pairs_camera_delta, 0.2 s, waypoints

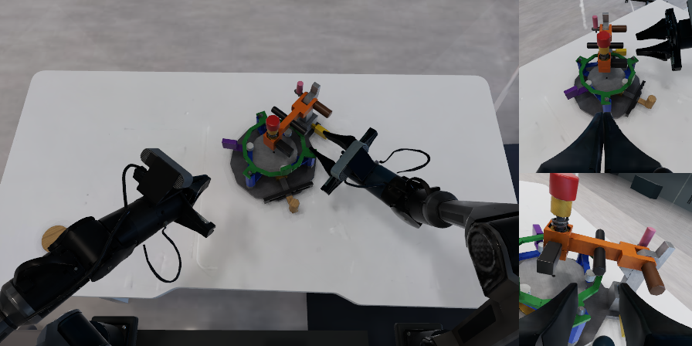R 129 -60 817, -66 -53 54, 63 -78 1, 34. L -95 16 660, 51 -36 78, 78 58 -25, 0. Camera 852, -1 -40 -92

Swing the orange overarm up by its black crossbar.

R: position x=-5 y=-4 z=-1 rotation rx=+0.9 ry=-1.2 rz=-0.5 grip=+1 | L: position x=-6 y=+17 z=-1 rotation rx=+2.1 ry=+2.6 rz=-1.2
